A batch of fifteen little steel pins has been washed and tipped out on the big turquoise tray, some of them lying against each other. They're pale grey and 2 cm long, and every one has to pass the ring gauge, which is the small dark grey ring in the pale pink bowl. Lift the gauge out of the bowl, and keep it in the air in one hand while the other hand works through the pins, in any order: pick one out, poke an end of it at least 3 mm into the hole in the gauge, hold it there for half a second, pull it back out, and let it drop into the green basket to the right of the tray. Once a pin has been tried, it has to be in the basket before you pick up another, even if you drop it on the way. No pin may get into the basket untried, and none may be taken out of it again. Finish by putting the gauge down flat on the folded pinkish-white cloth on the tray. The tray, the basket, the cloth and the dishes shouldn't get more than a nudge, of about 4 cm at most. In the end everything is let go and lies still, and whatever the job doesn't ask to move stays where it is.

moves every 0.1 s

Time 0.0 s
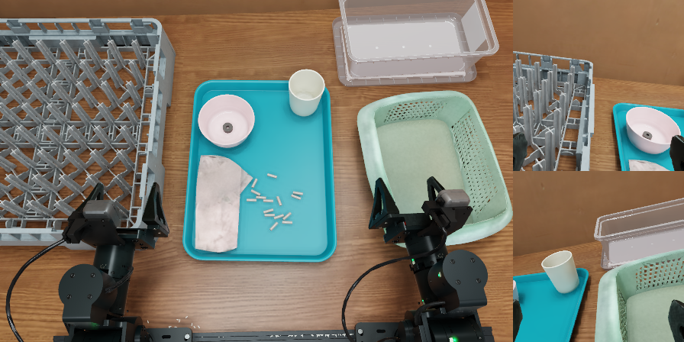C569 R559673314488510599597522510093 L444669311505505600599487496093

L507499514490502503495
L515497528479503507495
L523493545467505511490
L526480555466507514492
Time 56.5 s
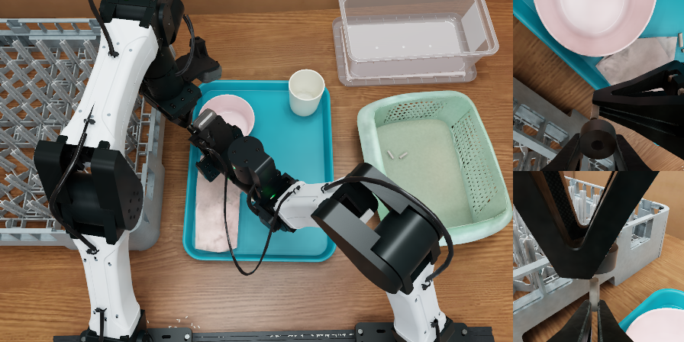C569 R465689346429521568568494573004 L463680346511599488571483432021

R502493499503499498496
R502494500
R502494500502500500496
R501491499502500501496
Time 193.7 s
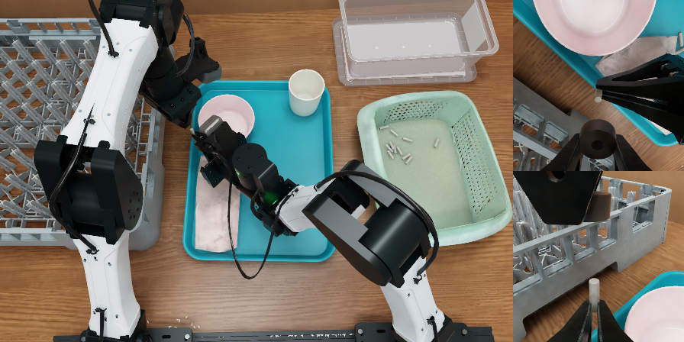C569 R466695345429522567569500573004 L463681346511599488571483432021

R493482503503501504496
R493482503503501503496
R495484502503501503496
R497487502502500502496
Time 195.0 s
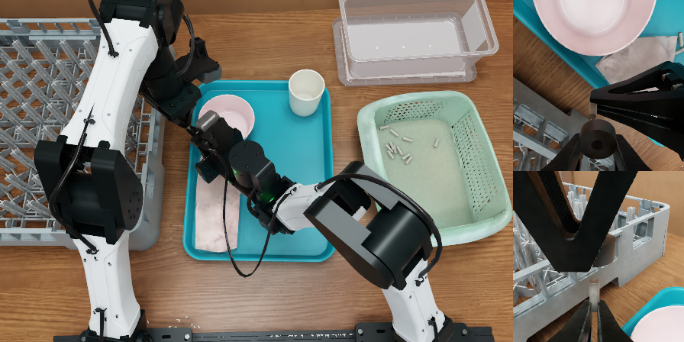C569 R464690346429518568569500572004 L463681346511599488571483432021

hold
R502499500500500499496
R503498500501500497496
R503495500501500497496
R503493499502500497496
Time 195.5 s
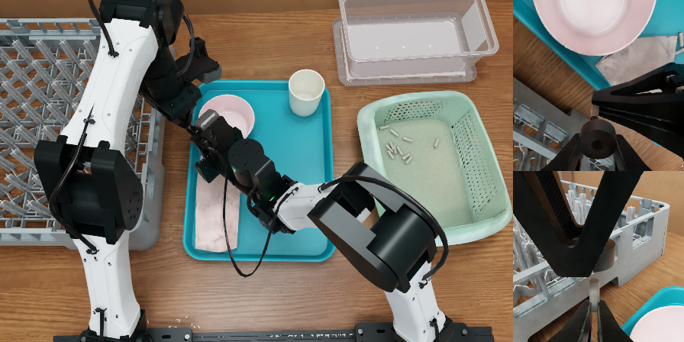C569 R464689346429519568569500572004 L463681346511599488571483432021

R502493499503499498496
R501495499503499499496
R501497499
R501496500
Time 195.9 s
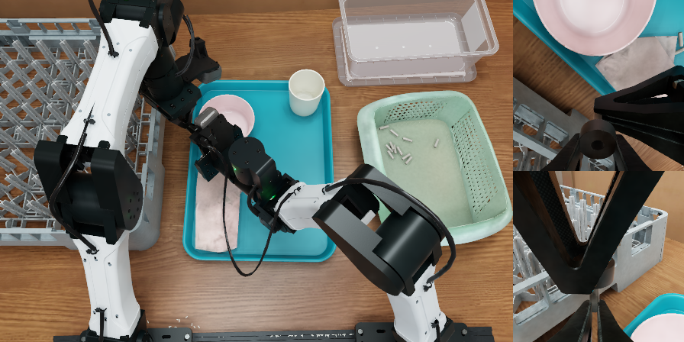C569 R465687346429518568569499572004 L463681346511599488571483432021

R500493499503500500496
R499491499503500500496
R499494499
R500495500
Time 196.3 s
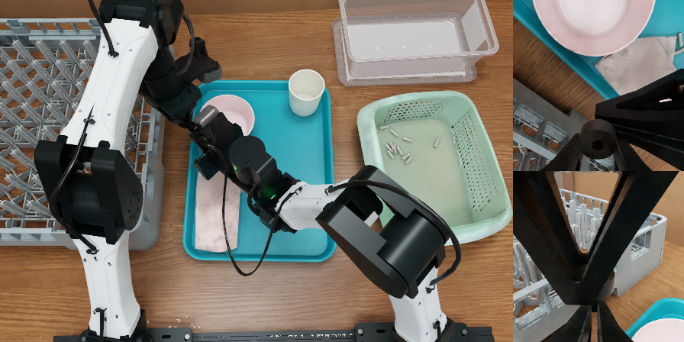C569 R464685346429517568569499572004 L463681346512599488571483432021

R500497500
R500498500
R500498500
hold
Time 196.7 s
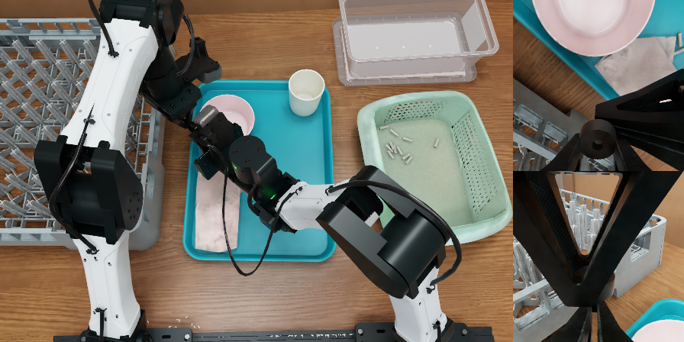C569 R465685346429517568569498572004 L463681346512599488571483432021

hold
hold
hold
hold
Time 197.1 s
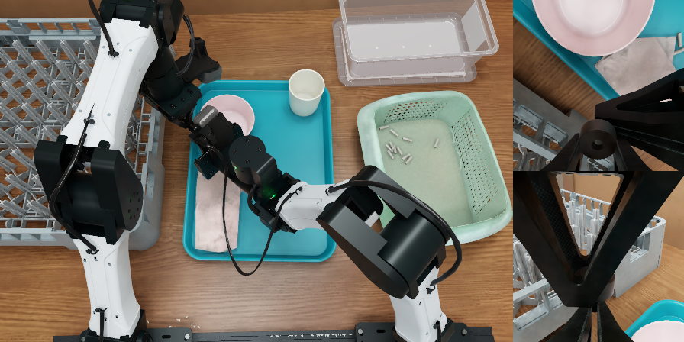C569 R465684346429517568569497573004 L463681346512599488571483432021

hold
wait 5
R500504500499500499496
R500508499498500498496
R501513498496500496496
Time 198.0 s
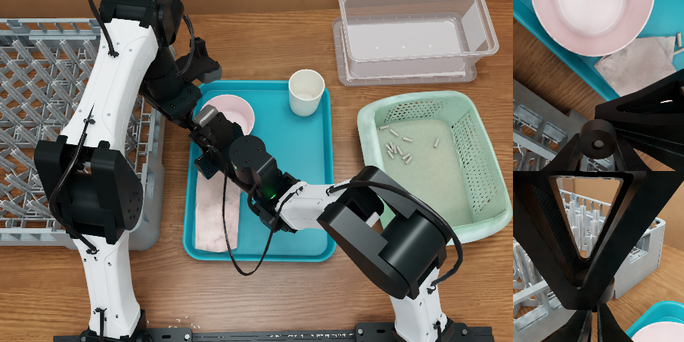C569 R465685346429517568569497573004 L463681346512599487571483432021

R502517498495500495496
R502519498495500495496
R503520497494500494496
R526515497490502492496
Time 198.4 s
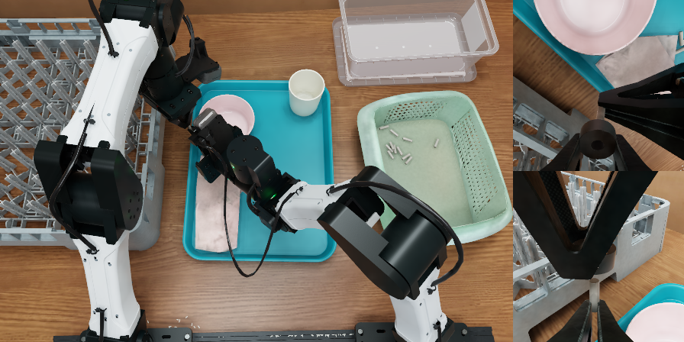C569 R466690345430526567569497573004 L462681346511599488571483432021

R548508498487504490496
R571498499486507490496
R583498501484510489496
R586504497482510488496
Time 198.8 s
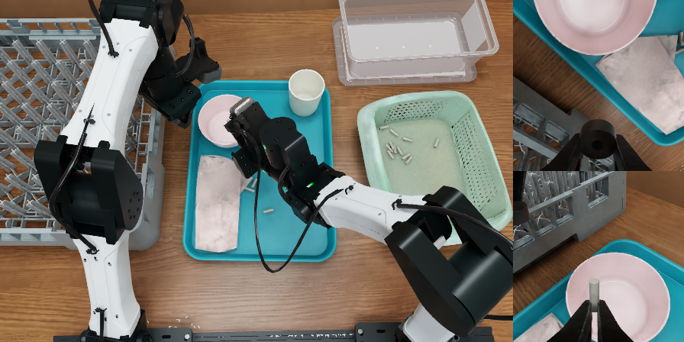C569 R489686345442546568576499565004 L462681346511599488571483432021

R584506495482509488496
R583505494483509487496
R583505494484509487496
R581501496485510487496
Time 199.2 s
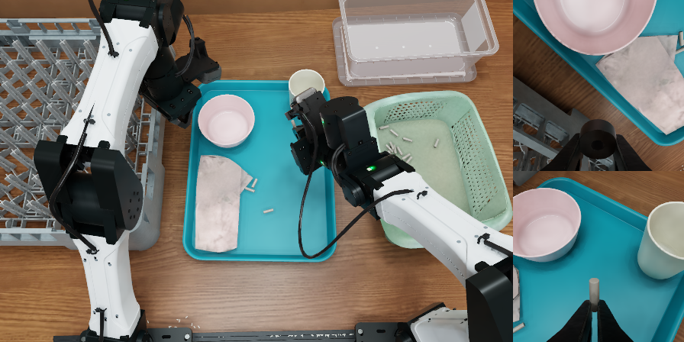C569 R519686343462568562585499553004 L462681346511599488571483432021

R579496500487510487496
R578490504490510487496
R579490504491511487496
R580492503491511486496
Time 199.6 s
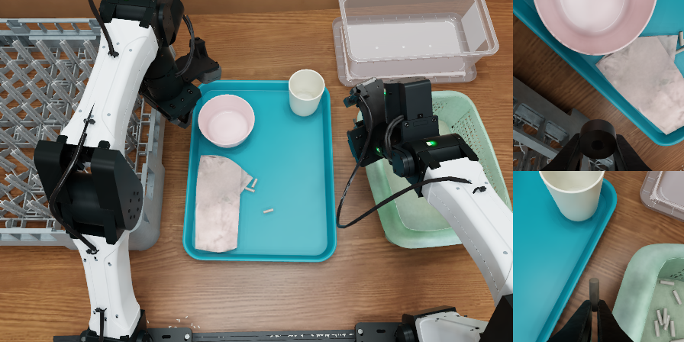C569 R547682342481581556591494540004 L462681346511599488571483432021

R582493503490512484496
R575494503492511485496
R567499503492510486496
R529521497488501490517
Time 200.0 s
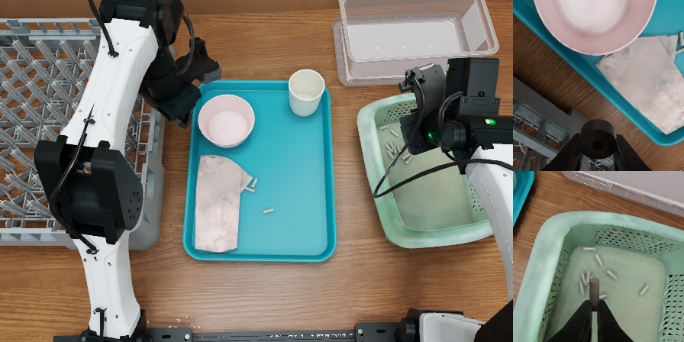C569 R569676343500585553594483528006 L462681346511599488571483432021

R494538492485493494517
R485537492487493497512
R490530492490495498500
R499526492491499499500
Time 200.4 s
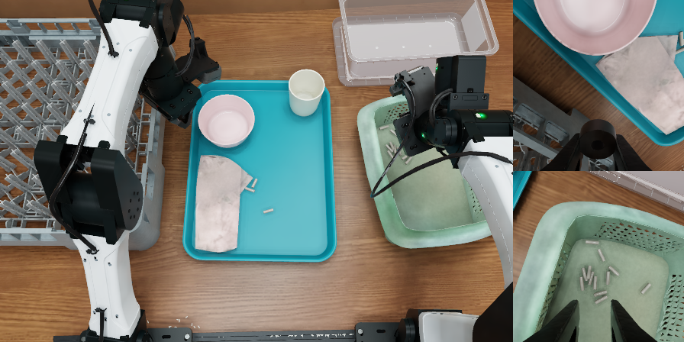C569 R567679343500587549592481534020 L462681346511599488571483432021

R500526492491499499500
R500526492491500499500
R500526492491500499500
R500522493493500500500
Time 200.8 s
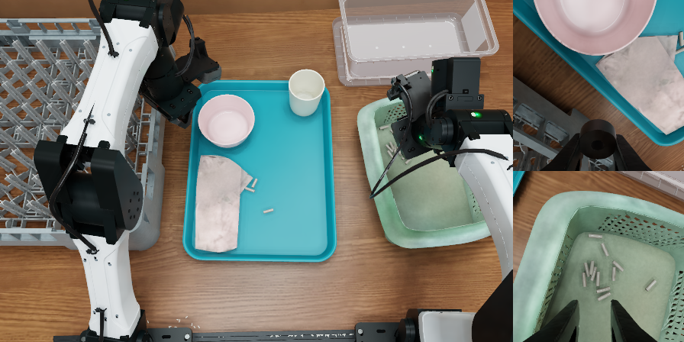C569 R567683341500589545592482535020 L463681346511599488571483432021

R501513495495500500500
R500505497
hold
hold
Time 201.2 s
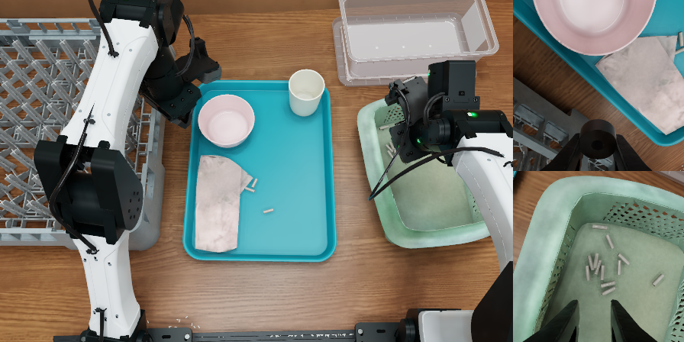C569 R567686340500591542592483536020 L463681346511599488571483432021

hold
R484501493497491496500
R468502486494481492500
R448502479491468487500
R439500477489461485500
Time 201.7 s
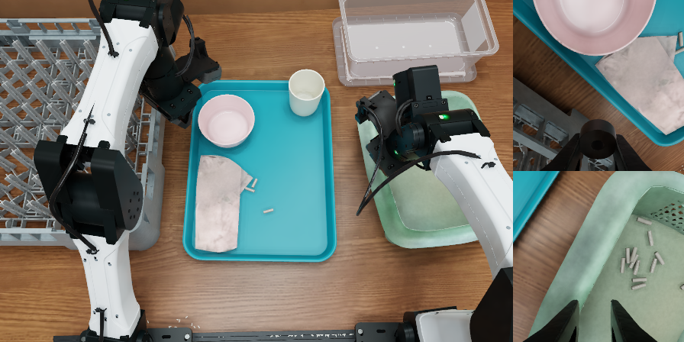C569 R554688332499595531579482559020 L463681346511599488571483432021

R434503478490456485500
R432504483492454487500
R432514481491453490500
R432521480490453492500
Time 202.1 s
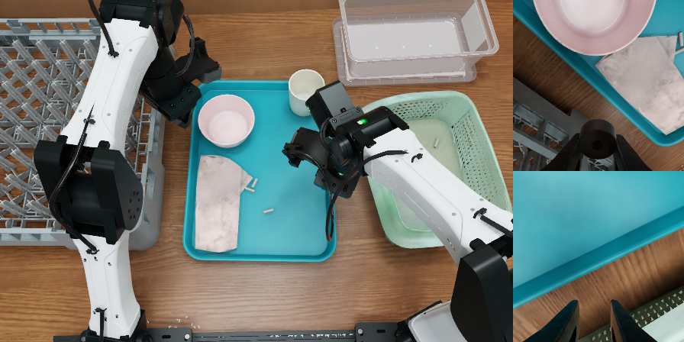C569 R530694323501599515536485592020 L463681346511599488571483432021

R432527479490452495500
R430530478489452497500
R439531482490459500500
R446531485491465503500
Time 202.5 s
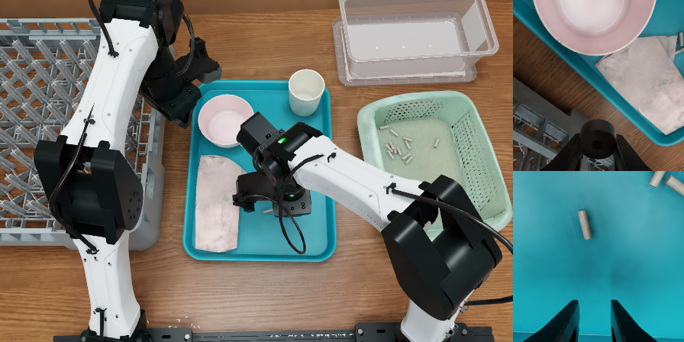C569 R511708314506600502488499599020 L463681346511599488571483432021

R466523492495479504500
R477515500498488506500
R486508504500495506500
R491508503499498504500
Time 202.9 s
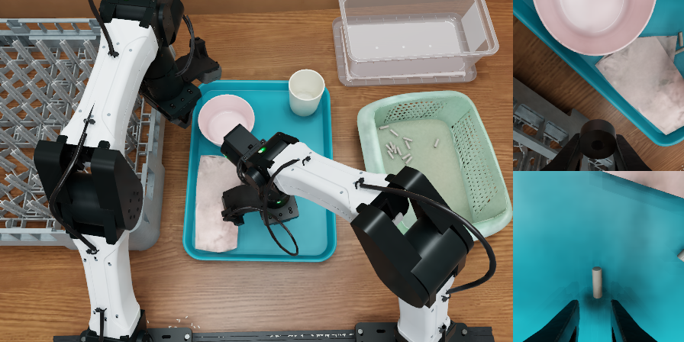C569 R505713313504600501474500597020 L463681346511599488571483432021

R494508500499499503500
R496509499498500503500
R497506498498500502500
R497504497
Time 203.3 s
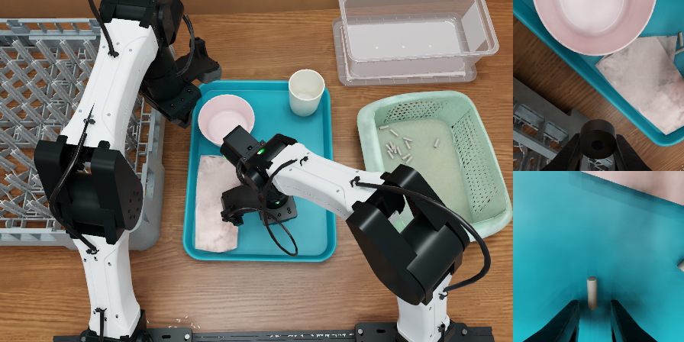C569 R505715313503600501474500597020 L463681346511599488571483432021

R497503498
R497502498
R497502498
R497502498
R497502498
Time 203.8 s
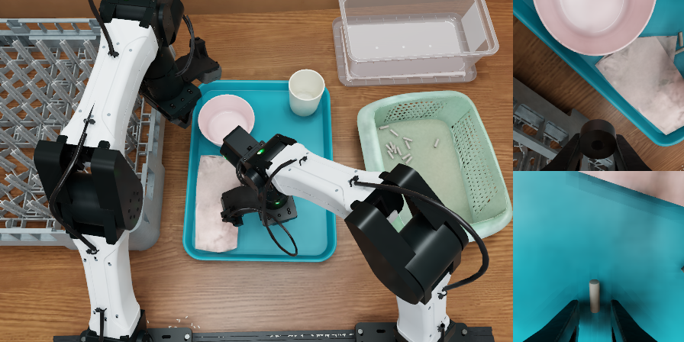C569 R505716313503600500474501597020 L463681346511599488571483432021

R498501499
hold
hold
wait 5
R499501499500500501480
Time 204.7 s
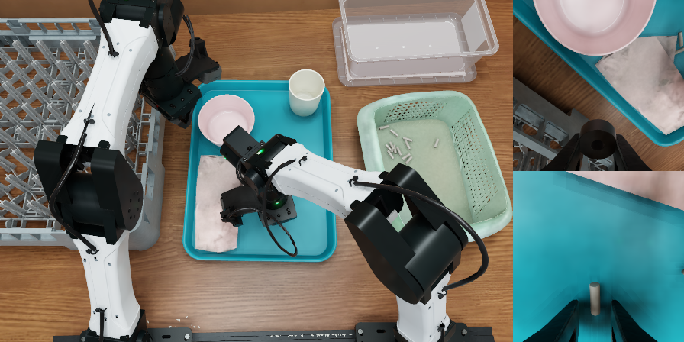C569 R504716313501600500474500597012 L463681346511599488571483432021

R499501499500500501480
R502500498499500499495
R503500498
R503500498
R502500499
R501496501501500500496
R499492502502500501496
R498484504504500503496
R496477506506500505496
R494463508508502507496
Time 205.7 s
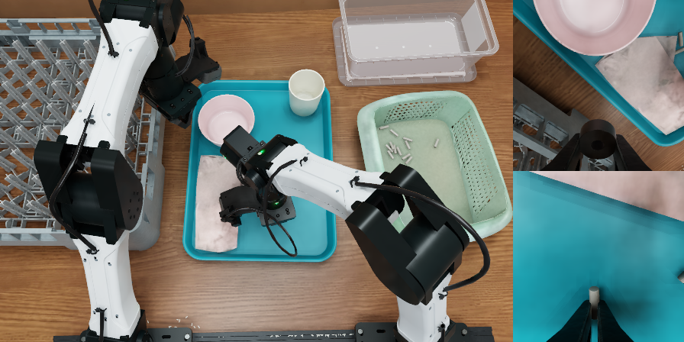C569 R503715313499600500474500597004 L463681346511599488571483432021

R492451511510505509496
R485450519516514518496
R478456527522523527496
R478464527522529533496
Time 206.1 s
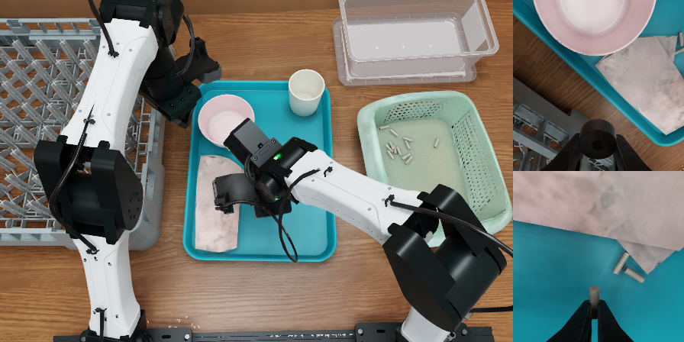C569 R497704319478596519487478597004 L463681346511599488571483432021

R484472523517532534496
R485475523512532537496
R486476524509532539496
R487475524506529542496
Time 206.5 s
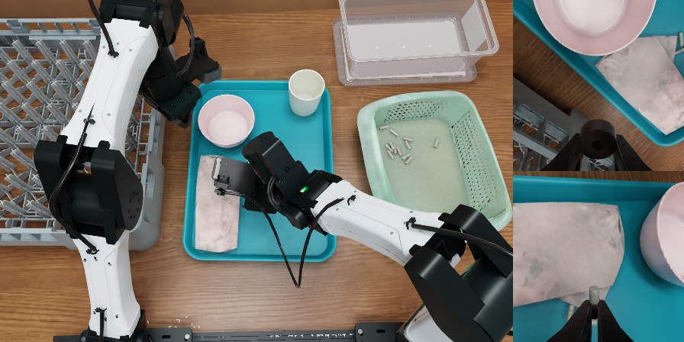C569 R489700326450574545526463589004 L463681346511599488571483432021

R487475523504527544496
R486476524502523545496
R485482524499520546496
R479496527495516542496
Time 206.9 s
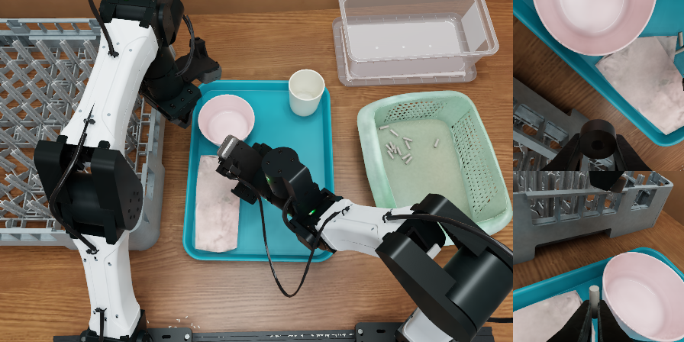C569 R481691335430534563558476578004 L463681346511599488571483432021

R472503531493513540496
R463502533493509528496
R456495535494507517496
R462477526499506511496
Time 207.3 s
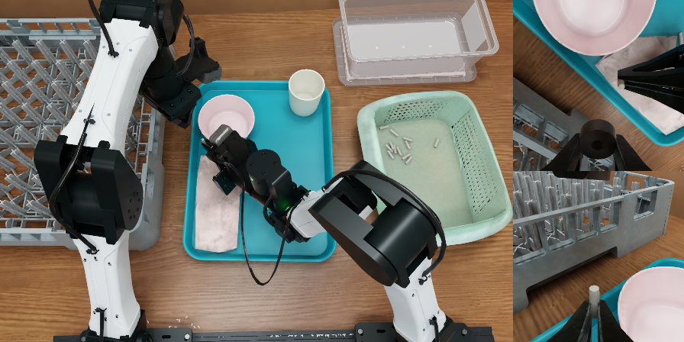C569 R469697342427522564565496576004 L463681346511599488571483432021

R473469517501506508496
R488475512501506506496
R495479512501506506496
R498480512502506505496
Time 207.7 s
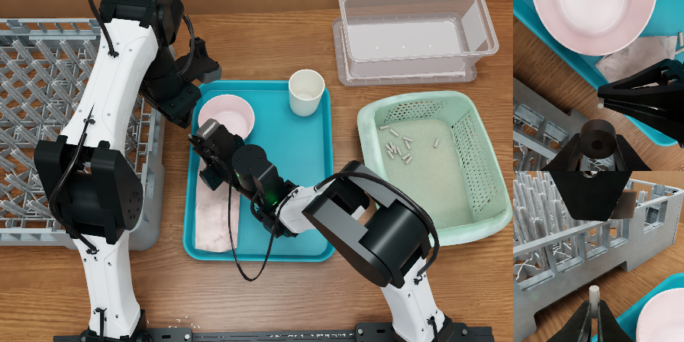C569 R465695343426522564565499576004 L463681346511599488571483432021

R498480512502506505496
R498480512502506505496
R498480512502506505496
R498483509502505504496
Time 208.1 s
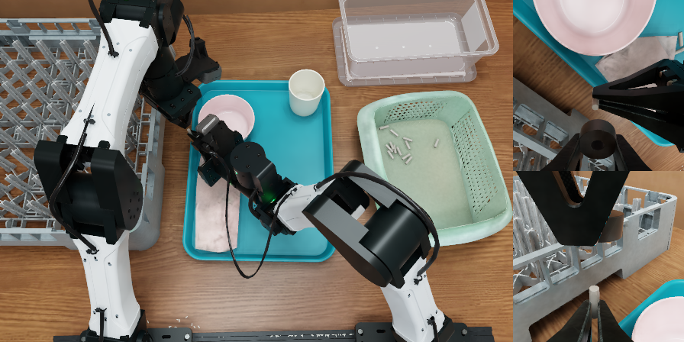C569 R464693345428520566568500574004 L463681346511599488571483432021

R499488505502503503496
R499491502
R499493500
R499493500
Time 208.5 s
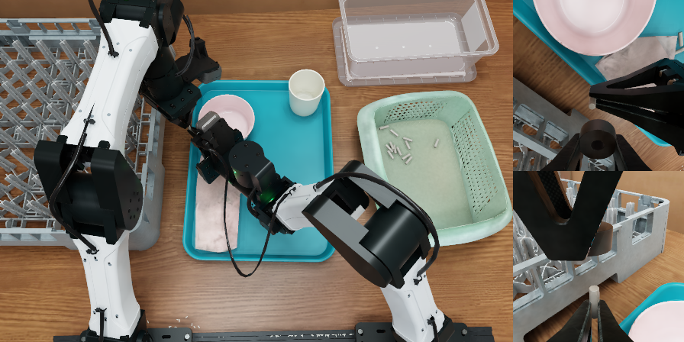C569 R464692346429519568569500572004 L463681346511599488571483432021

R499494500
R499494500
R499494500
R499495500
R499496499
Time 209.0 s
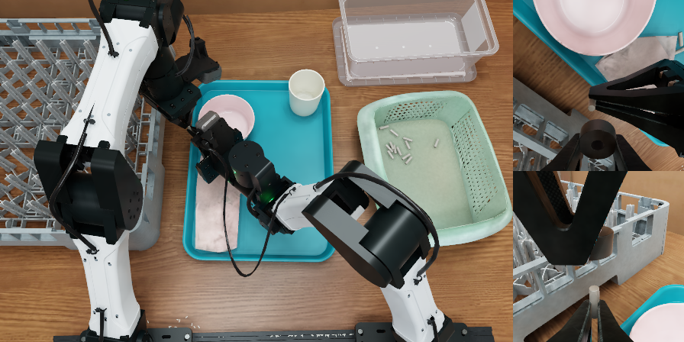C569 R464691346429518568569500572004 L463681346511599488571483432021

R499496499
R500497499
R500497499
R500498499
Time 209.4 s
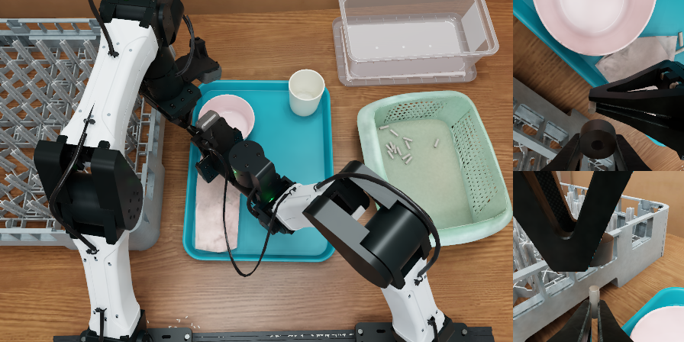C569 R464690346429517568569500572004 L463681346511599488571483432021

hold
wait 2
R502499500502500497496
R503497500505499494496
R503494500507499493496
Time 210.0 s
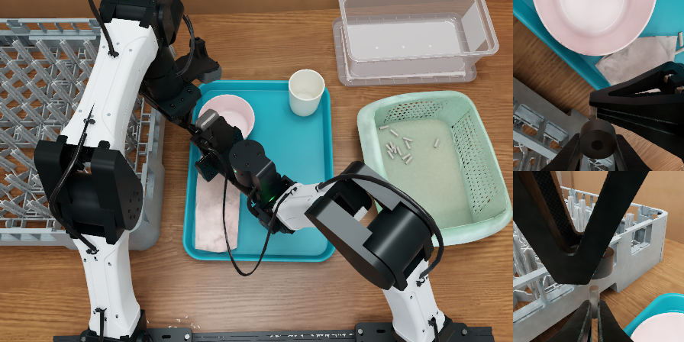C569 R464688346429515569569497572004 L463681346511599488571483432021

R503494500507499492496
R503498500505499493496
R503499500503499495496
R503500500502500497496
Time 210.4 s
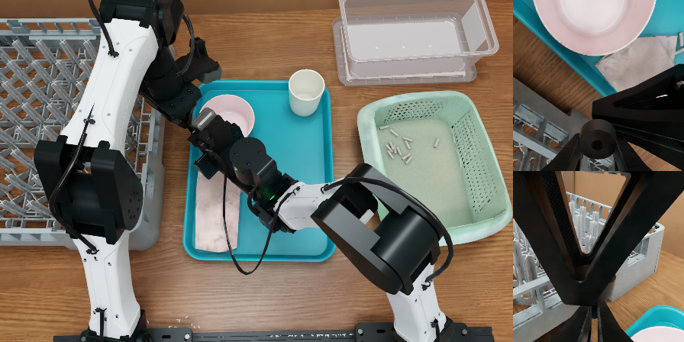C569 R464685346429514569568491573004 L463681346511599488571483432021

R503499501
R502497500501500499496
R500494500
R500495500
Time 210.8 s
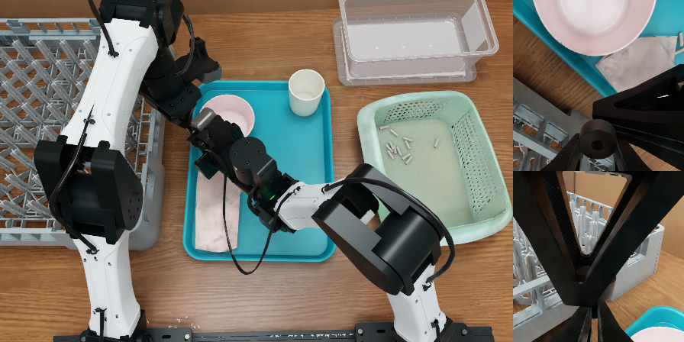C569 R464684346429514569568490573004 L463681346511599488571483432021

R500495500
hold
hold
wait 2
R500498500
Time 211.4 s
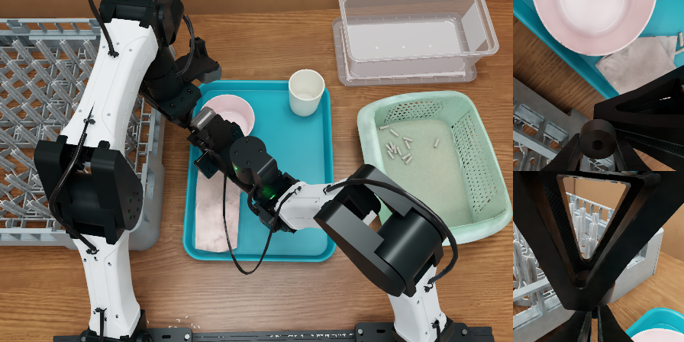C569 R464684346429514569568490573004 L463681346511599488571483432021

R500498500
R500497500
R500498500
R500498500
R500498500
R500498500
R500498500
R500498500
R500498500
R500498500
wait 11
R500502500500500499496
R500506500499500498496
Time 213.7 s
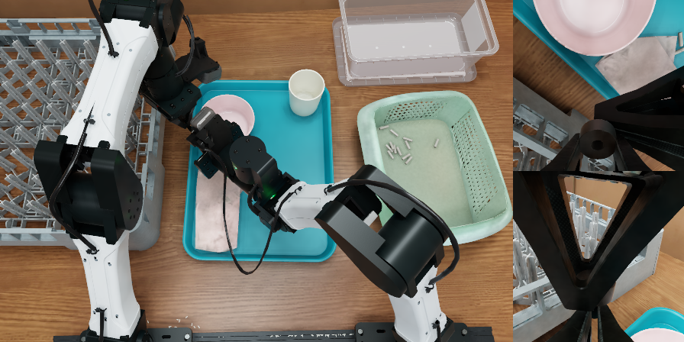C569 R464684346429515569568489573004 L463681346511599488571483432021

R501511499497500497496
R502516498496500495496
R502521498494500494496
R502526497493500493496
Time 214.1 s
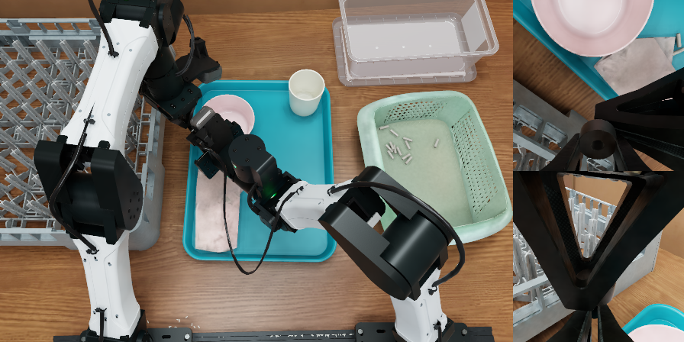C569 R465684346429518569568489573004 L463680346512598487571483432021

R525524497487502491496
R548520497482505490496
R572510498479509492496
R586510501477513493496
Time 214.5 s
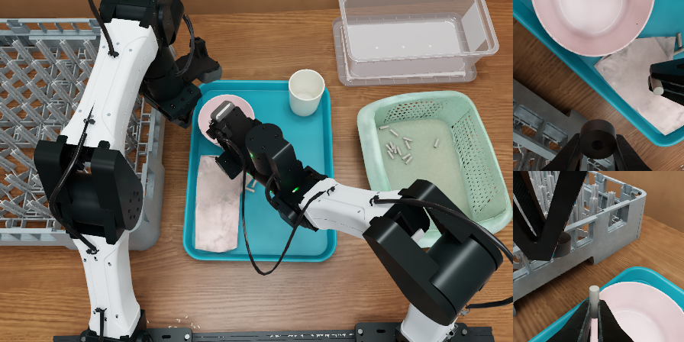C569 R480683345437536568571493570004 L463681346512599488571483432021

R589516498474514492496
R587519495473514492496
R585517494475515492496
R584515494476516493496
